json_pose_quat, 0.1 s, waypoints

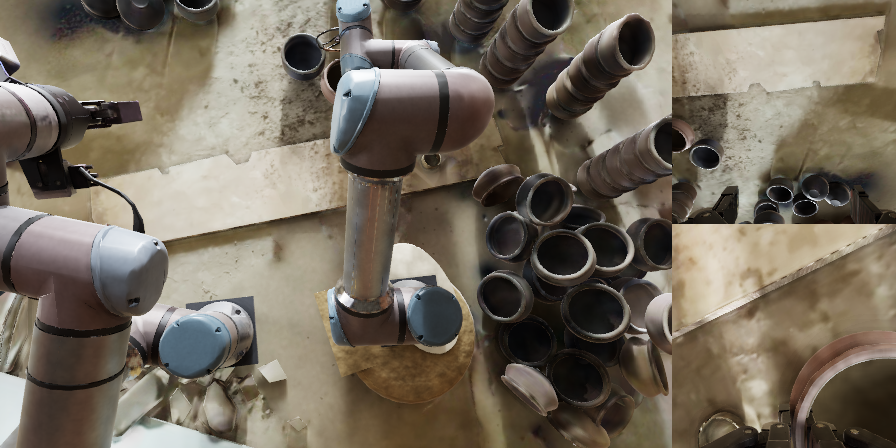R 663 -219 64, -7 -22 -97, 29 93 -23, 12. L 371 288 563, 47 -1 -88, 1 100 -1, 88. Camera 77 4 1119, 16 -8 -98, -12 -99 6
{"right": {"position": [0.663, -0.219, 0.064], "rotation": [0.016, -0.149, -0.982, 0.115], "gripper": 0.012}, "left": {"position": [0.371, 0.288, 0.563], "rotation": [0.244, 0.003, 0.970, -0.007], "gripper": 0.088}}

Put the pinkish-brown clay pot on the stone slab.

{"right": {"position": [0.662, -0.218, 0.071], "rotation": [0.017, -0.150, -0.982, 0.115], "gripper": 0.000}, "left": {"position": [0.375, 0.287, 0.550]}}
